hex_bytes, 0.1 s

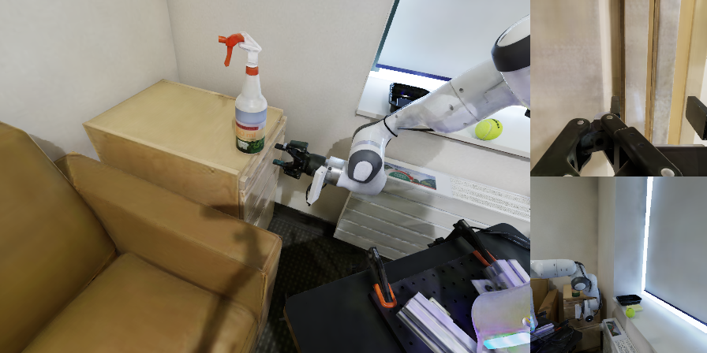R 76 542 679, -93 0 36, 1 -100 1, 64. Camera 482, 5 69 72, 100 -7 0

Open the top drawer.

7FA7FC832800800800463
